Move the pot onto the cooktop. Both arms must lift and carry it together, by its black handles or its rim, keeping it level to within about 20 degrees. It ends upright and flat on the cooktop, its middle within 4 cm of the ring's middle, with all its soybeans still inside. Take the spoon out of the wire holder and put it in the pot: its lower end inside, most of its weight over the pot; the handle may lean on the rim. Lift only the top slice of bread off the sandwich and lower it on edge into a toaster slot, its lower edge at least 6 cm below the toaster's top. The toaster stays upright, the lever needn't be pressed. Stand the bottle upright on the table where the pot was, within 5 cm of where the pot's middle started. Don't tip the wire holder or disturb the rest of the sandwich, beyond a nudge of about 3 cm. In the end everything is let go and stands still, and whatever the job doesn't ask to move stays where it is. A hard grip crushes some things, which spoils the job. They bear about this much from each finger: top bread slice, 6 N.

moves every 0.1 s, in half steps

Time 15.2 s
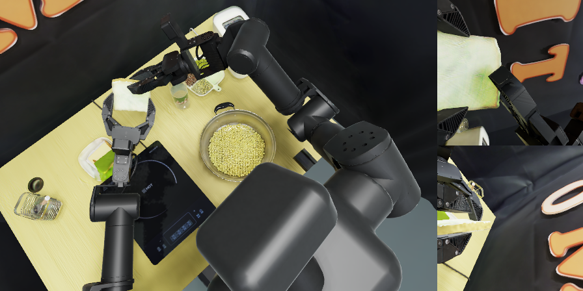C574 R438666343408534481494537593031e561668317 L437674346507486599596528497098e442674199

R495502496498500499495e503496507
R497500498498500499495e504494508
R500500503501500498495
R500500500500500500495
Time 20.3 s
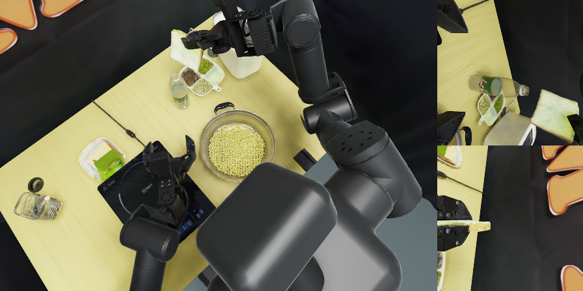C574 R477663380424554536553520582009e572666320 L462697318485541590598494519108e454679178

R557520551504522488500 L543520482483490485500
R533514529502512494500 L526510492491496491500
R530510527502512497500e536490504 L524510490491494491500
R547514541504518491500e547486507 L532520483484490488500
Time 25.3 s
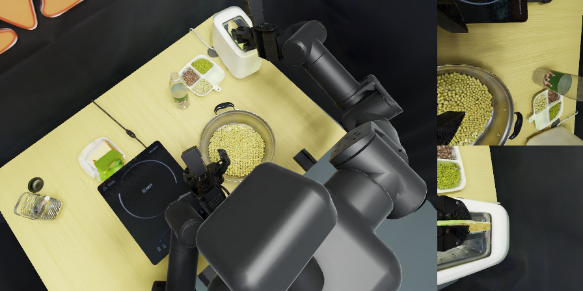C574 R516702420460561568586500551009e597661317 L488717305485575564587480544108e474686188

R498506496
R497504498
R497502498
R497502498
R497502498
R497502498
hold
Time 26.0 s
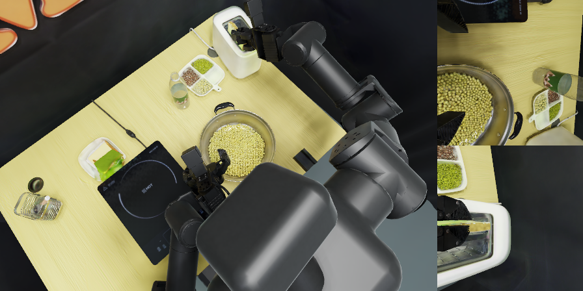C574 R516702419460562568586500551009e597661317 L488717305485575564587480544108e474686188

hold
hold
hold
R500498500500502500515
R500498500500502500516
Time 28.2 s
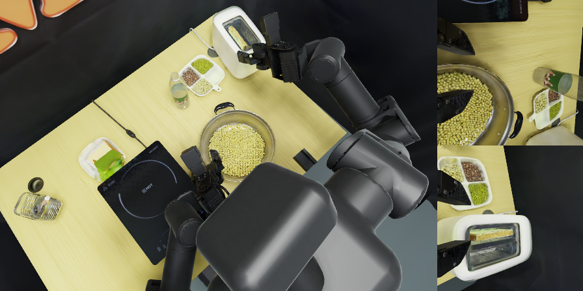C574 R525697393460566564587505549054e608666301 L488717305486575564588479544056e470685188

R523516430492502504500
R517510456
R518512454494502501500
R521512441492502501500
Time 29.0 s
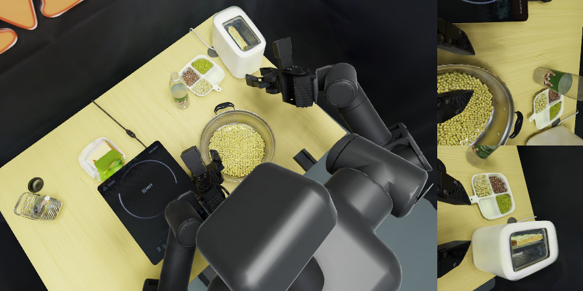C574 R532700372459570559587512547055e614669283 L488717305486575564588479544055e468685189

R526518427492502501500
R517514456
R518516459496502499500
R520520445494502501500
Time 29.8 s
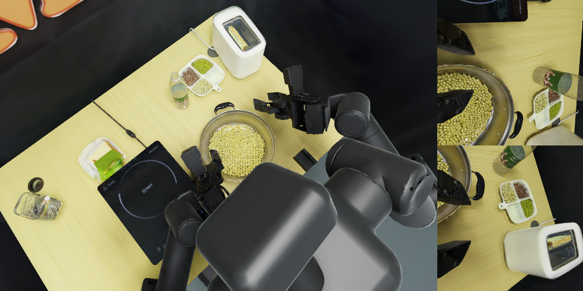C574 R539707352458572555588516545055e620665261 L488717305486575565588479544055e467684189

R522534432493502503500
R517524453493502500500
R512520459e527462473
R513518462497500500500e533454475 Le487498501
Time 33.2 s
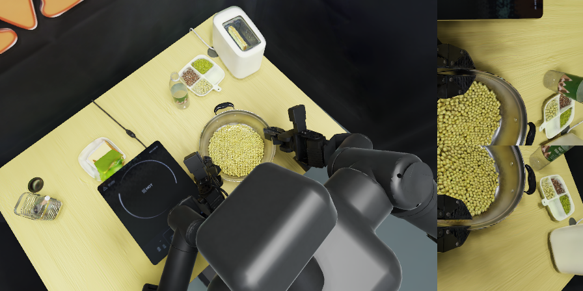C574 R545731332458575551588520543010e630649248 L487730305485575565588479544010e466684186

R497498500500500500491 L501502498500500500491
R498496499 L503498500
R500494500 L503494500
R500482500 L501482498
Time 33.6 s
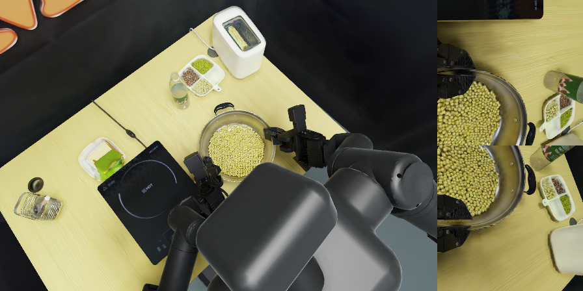C574 R546730332458576550588520543010e630649248 L488730305485575564588480544010e466684186

R499468502 L502470501
R496446505 L501448506
R497434508 L501434506
R497428510 L501424508
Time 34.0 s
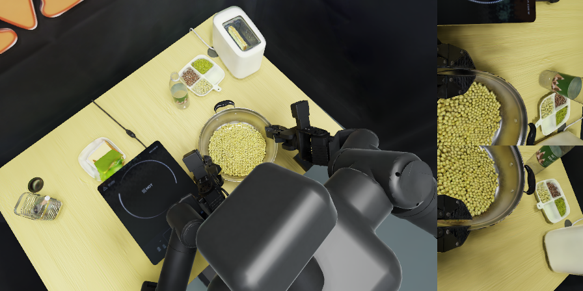C574 R546723331458576549588521543010e631646248 L488723304485576564587481544010e466684187

R499428509 L501426508
R499444509 L501442508
R499460509 L501458508
R500480507e509488509 L504476505
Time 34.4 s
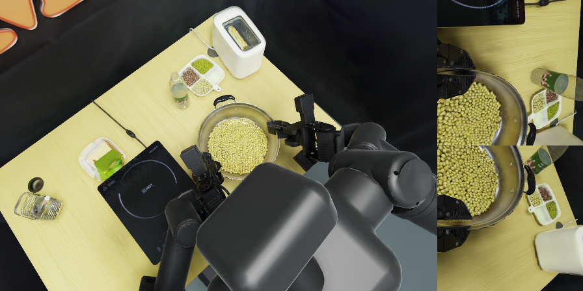C574 R545712332458576550588521543010e633643248 L487713305485575564587480544010e466684190

R500490507e509490509 L503486507
R499494504 L502490504
R499496504 L502492504
R499496504 L502492504
R499496504 L502492504
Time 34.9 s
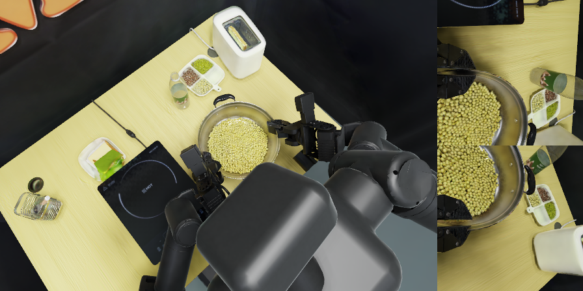C574 R545712332458576550588520543010e634642249 L487713305485575564587480544010e466684190

R499496504 L502492504
L503494502
L503496502
L503496502
L502498501
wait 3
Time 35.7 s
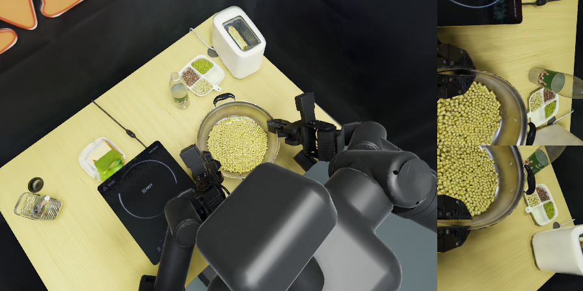C574 R545711332458575550588520543010e634642249 L487712305485575565587480544010e465684190

hold
R490500497 L493498493
R479498495500496500491 L485498487500496500491
R455494487499492502490 L466498473500492500491
R437492481499488502490 L449498461498488499491
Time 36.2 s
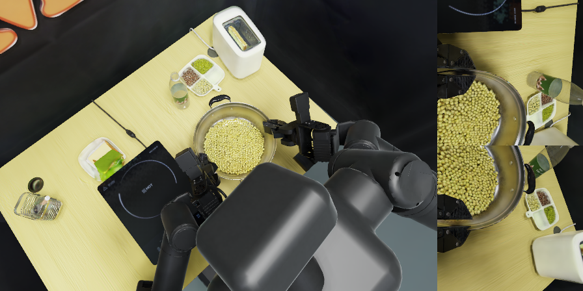C574 R542711331457576550587520545011e634644252 L485710303484574565586479546010e464684188

R424492479500486503490 L440498454499486502491
R421492480502486501490 L438500453499486502491
R430492481500488500490 L445502457499488502491e504490451
R429492483499488502490 L446500458499488502491e507490453
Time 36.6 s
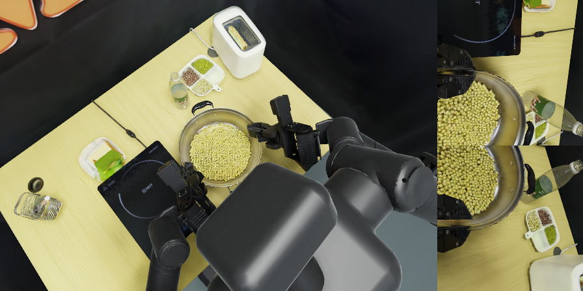C574 R527710327453576546583519552011e629654262 L472709294478574563582479554010e462681177

R424496479499486502490 L444502454497488500491
R427496482500486503490 L446504456497488500491
R427496482500486503490 L446504458497488500491
R424496479499488502490 L446506456497488500491
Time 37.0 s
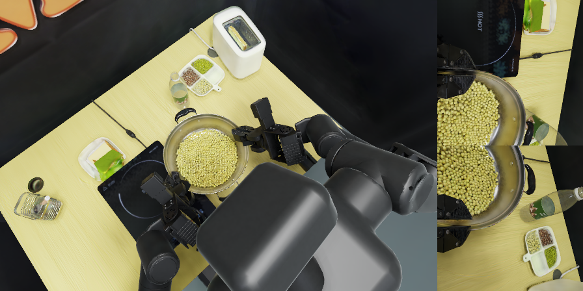C574 R513710324450576541578520559011e622663271 L462709286473575561577479560010e460678168

R425496480500488503490 L445504457499488502491e504480451
R425496480500486503490 L446504456499488502491e508480451
R425498478499486502490 L445506453497488500491
R425496478499488502490 L446506456497488500491
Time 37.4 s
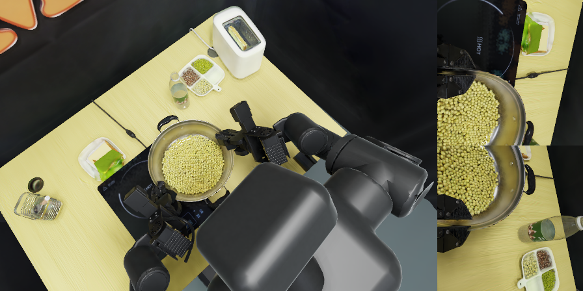C574 R500709320446576537573520565011e611672279 L451709279468575559572479566010e460673159

R424496479500488503490 L445506457499488502491
R422498478500488503490 L446508456499488502491
R425500478499488502490 L447508457497488500491
R425502478499488502490 L447508457497488500491
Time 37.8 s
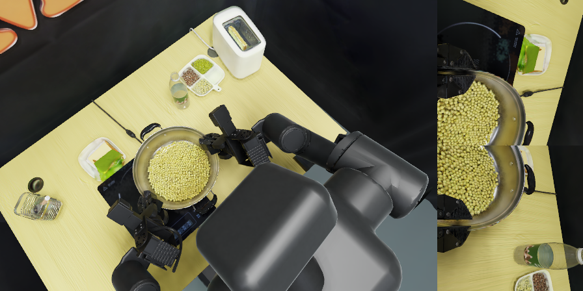C574 R486710316444576533568520571011e598678284 L441709271464574556566479572010e458667151

R422500478500486503490 L446510456499488502491e507474463
R425502478499486502490 L448510455499488502491e510476465
R424502475499488502490 L448512455497488500491
R423504474499488502490 L446512456496488502491
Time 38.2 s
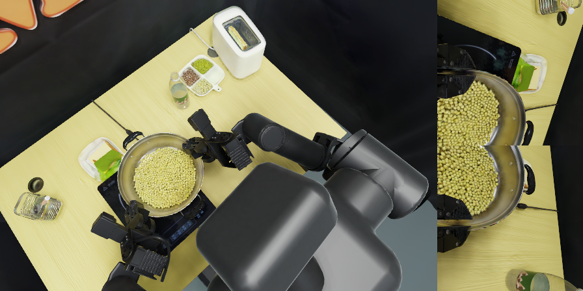C574 R472711313441576528562520576011e585682287 L431710264459574553560478577010e459662145

R426504476500488500490 L447514457497488500491
R435508477500490500490 L455518463497490500491
R447510481500492503490 L461520469497494500491
R457510484499494502490e476496522 L469520475497496500491
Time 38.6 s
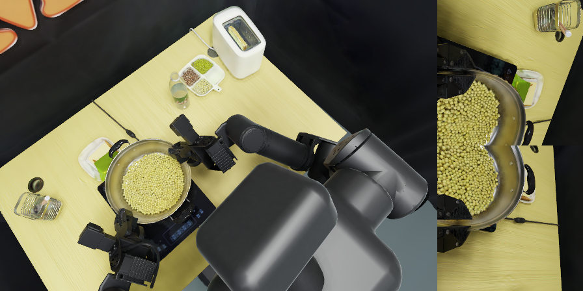C574 R461714309439576525557520580011e576683289 L423712258456574551556478580010e460659141

R465508484499494502490e481494526 L475516477497496500491e509496491
R475504490 L485512484e511500495
R484506491 L488514486
R484508491 L488516489497498500491
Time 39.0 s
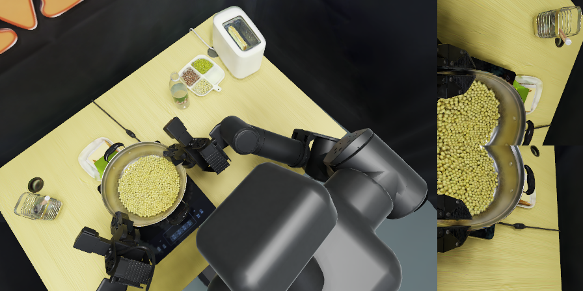C574 R457715308439575523555520581011e574682292 L420714256456574550555478581010e461658140

R484508491e492496514 L489518487
R486506492e493494520 L490514490
R487506493 L491514491
R487504493 L493512490
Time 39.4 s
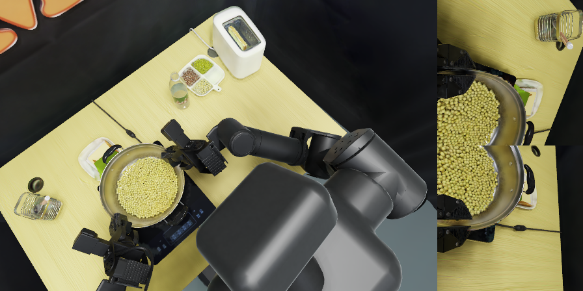C574 R455717307439575523556520581011e573682294 L418716255455575549554478581010e461658140

R492506494 L496514492
R494506495 L496514495
R495504496e500496510 L497512493
R496504495e499496512 L500510493
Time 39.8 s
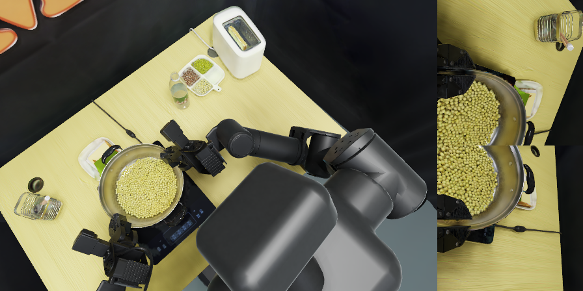C574 R454718307438575523555521581011e573681294 L418717255455574550554479581010e462658140

R498502496 L502510494
R498502496 L502510494
R500502497 L502508494
R501502496 L502508494
R499504494 L502510494
R499504494 L502508494
R500502497 L501506496
R500502497 L501506496
R500504497500498500535 L502508494497500500536
R500504497500498500535 L501506496497500500536
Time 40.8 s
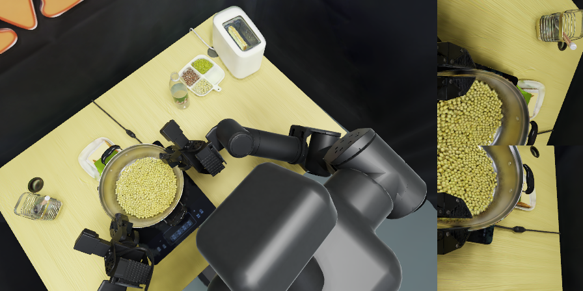C574 R454717307438575523555521581024e573681295 L419718254456575549555479581023e462658140

R501504496500498497530 L495502496499498502530
R502504497500498497513 L490496497500498503513
L493496500
L496498499
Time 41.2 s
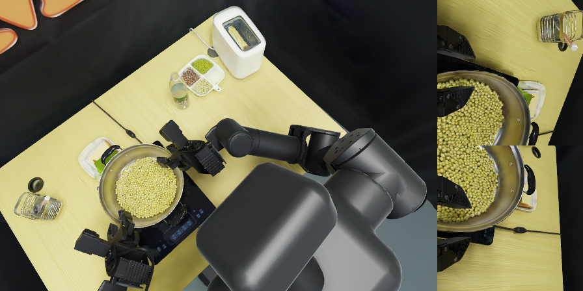C574 R454718307438575523555521581044e572681296 L418718254455575549554479581045e462658140

hold
hold
R500492500 L500486500
R500482500 L500474500
R501458506 L494452505500496500500
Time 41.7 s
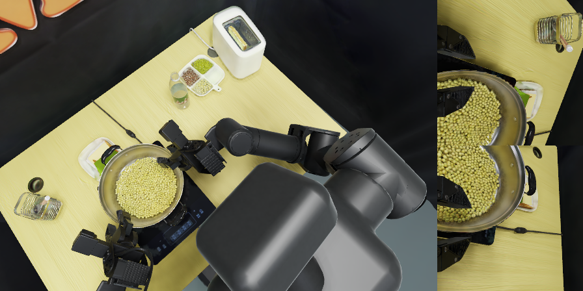C574 R455716306439576522555520581045e572681296 L418715254455575548553480582045e461658141

R503444510503500502500 L487438508498492499500
R512442531508502506500 L466440520496484499500
R523448544510502507500 L448454527494476498500
R538466560514502505540 L445470534495472496500
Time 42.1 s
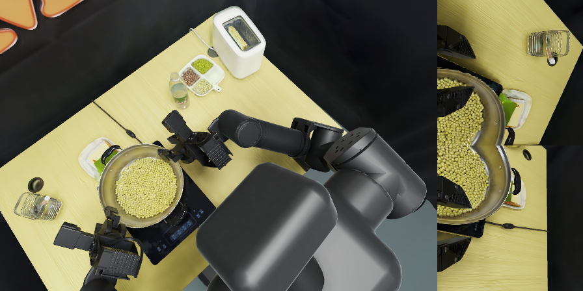C574 R458705312436572526554518582049e575679299 L411706256450579536540483590045e455663149

R541478562514502505540 L447478533495472496500
R539488555512502504540 L459484529497478498500
R537488554512502504528 L459484529497478498500
R541486559514502505517 L456486527494476495500
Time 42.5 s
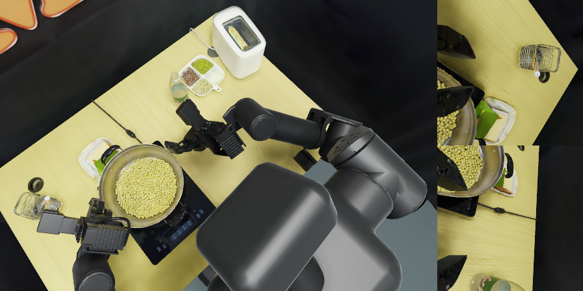C574 R465702323434567533554513583094e585675303 L402704260448582524522486597045e447667162

R539486555512502504509 L457484528495478496500e341380528
R538490557512502504500 L445484514490476500500e341350543
R536490563514502505500 L447488518488476499500
R535494557512502504500 L447484518490478500500e412390574
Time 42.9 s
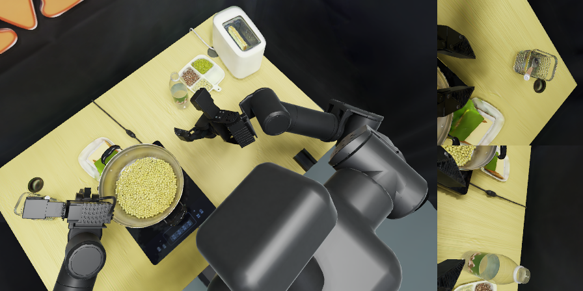C574 R472700335432562539554507584100e595670306 L395702265448585512506490599045e421646171

R529500558510502503500 L431486517490474500500e436414575
R526502566512502504500e534482500 L418488517492470501500
R524504562510504503500e527486497 L430490521494476501500
R519508549506502502500 L444500519496484499500
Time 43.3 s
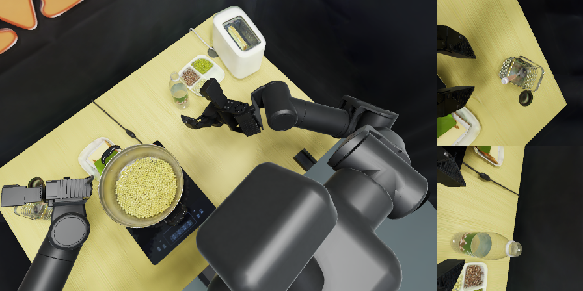C574 R476700346430557544555503584100e601667307 L382702267449586497487496599045e413634184

R512506541506502502500 L449506512496486499500
R513506537 L456508510496488499500
R508504526503500500500 L466506510496490499500e492484531
R507502525504500501500 L473504507498492499500e491478526
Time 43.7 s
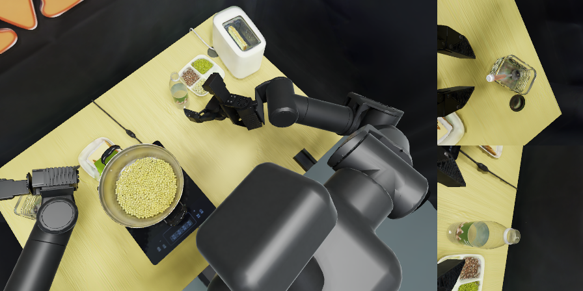C574 R477701352430555546555501583100e603665308 L374704269451586491479499598045e412634191

R505500521 L476498505
R507502515 L480500503499496502500
R505502514 L486504505498496499500
R503502512502502501500 L489504505
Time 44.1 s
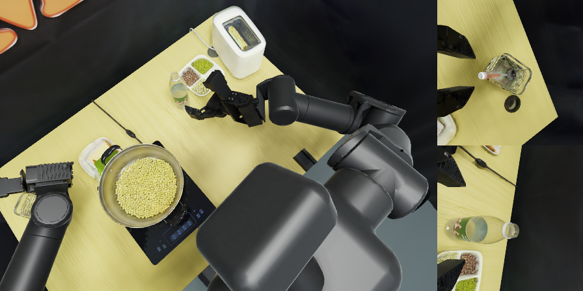C574 R478702355430554546555501583100e604664308 L370704269451586488476499597045e411632194

R503500512 L489500505498498499500e494478515
R503502510 L488500506500496500500e493474520
R503500510502500501500 L485496507
R503498510 L489500502499498502500
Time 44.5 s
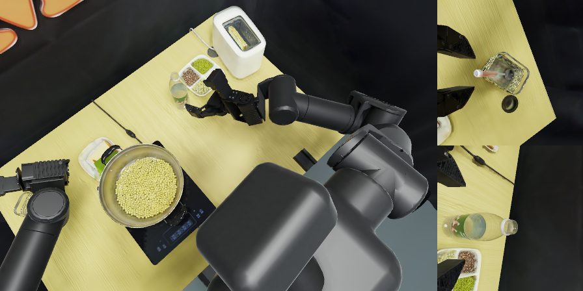C574 R478702357430553547556500583100e604664308 L368705270451586487474500596045e411629196

R504500505 L496500502
R502500504
hold
hold
R493506507 L497504500
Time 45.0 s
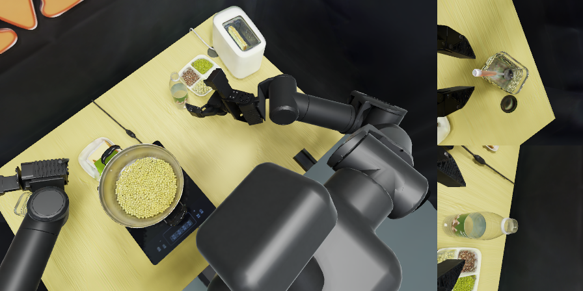C574 R478702357430553547556500583100e604664308 L368705270451586487473500596045e411629197

R483512513 L496510499
R465526521 L490522497
R452536529 L485532497498502499500
R464524519 L490524493e497488508
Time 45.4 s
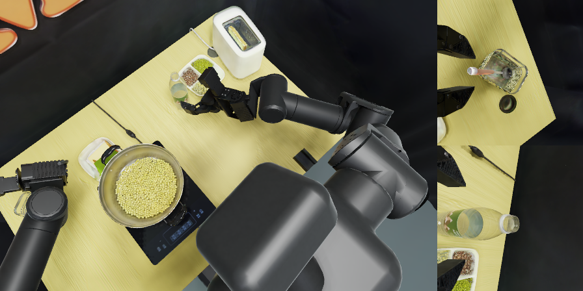C574 R473708362430554547556500583100e597667309 L365709270452586487474500597045e411630197

R461520519 L487524493e497488508
R453526528 L478524496
R450528528 L477530494
R454520523 L481532491
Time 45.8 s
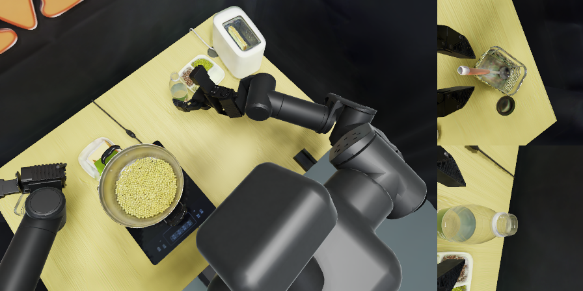C574 R465713367430554547556500583100e589670311 L361713269451586487474500597045e411629199

R467510515 L487524493
R476506510 L494516495
R486502505502500501460e485508494 L498510499500502500460
R493500500502500501460 L501506498500502500460e499492502
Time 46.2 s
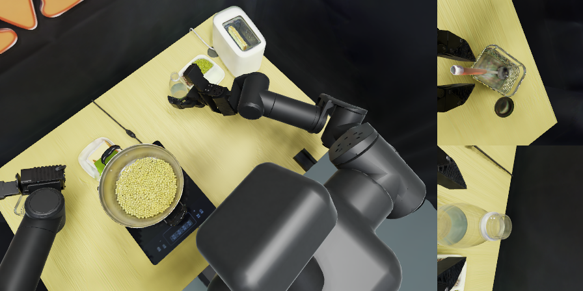C574 R461714369430553548556499583086e584671311 L360716268451586487475500597026e411630199

R498500496500500500460 L501504498498502499465e499492502
R500500497498500499475 L499498502500500500484
R498498499500500500489 L500498503500500500490
R498498499500500500490 L499498502500500500490
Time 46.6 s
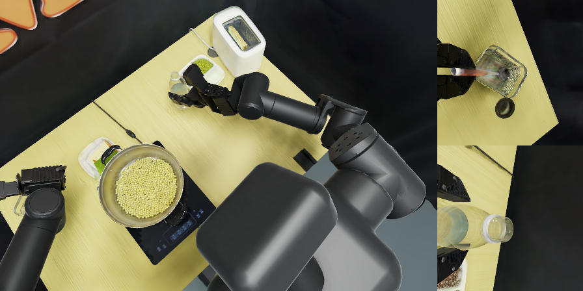C574 R461714369430553548556499583063e584671311 L360716268451586487475501597011e411629200

R498498499500500500490 L500500500500500500490
hold
L506486502
R498496499 L510472503
R498492499 L515448506
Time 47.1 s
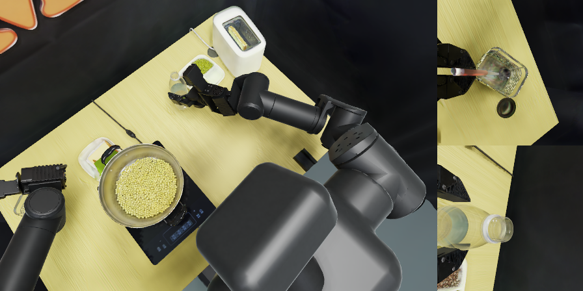C574 R461714369430553548556499583063e584671311 L362713268452586486475502597011e410628199

R500488500 L520432507
R500488503 L516440509
R502484504 L516442509
R502480504 L520434507e493462493
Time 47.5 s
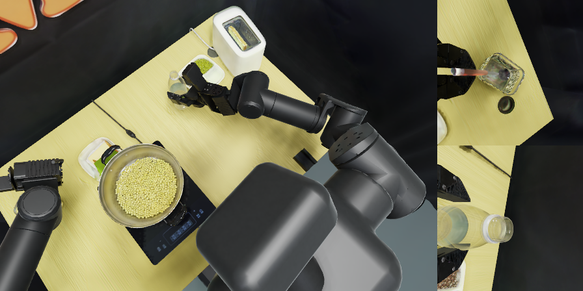C574 R460712368430553547556500583063e584671311 L366701269452587486475502597011e409623197

R502478504 L517438510e494458495
R502480504 L509444504
R504484505 L506454499
R504486505 L502458501
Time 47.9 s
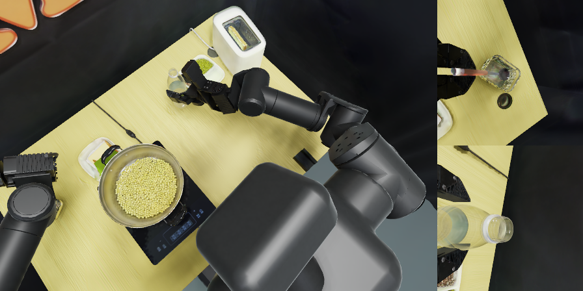C574 R460708368430553547556500583063e584670312 L368691270451586486475501597011e409617196

R504488505 L503466502
R502490504 L502472501e498464499
R502492504 L502480501e499462502
R502494504 L497478500
